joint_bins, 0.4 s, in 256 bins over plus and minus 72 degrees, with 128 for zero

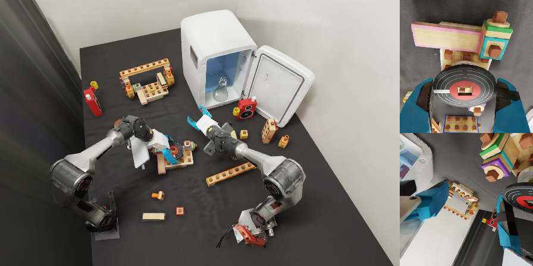R joints 21 88 -53 -65 17 1, 441 -58 135, 75 28 -60, -60 68 -43, 55. L joints 41 93 -67 -16 56 7, 279 47 81, 8 -32 -94, 97 24 1, 94. Camera -191 -45 1030, 51 -3 -86, -3 -100 1

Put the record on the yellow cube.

128 128 128 128 128 128 106 128 128 129 128 128 128 103
